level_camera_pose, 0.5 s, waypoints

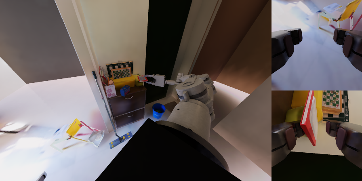R 136 511 1027, -83 10 55, -7 -99 8, 67. L -790 902 62, -56 67 49, 64 -2 76, 102. Base. Head -50 36. Camera 670, -1 58 81, 100 1 0
R534628507417510555493401508067 L302725266444567549564498576102 B500500500 E500500

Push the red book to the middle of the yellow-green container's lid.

R537628504417507555496400507058 L302725265444567549564498576102 E501500
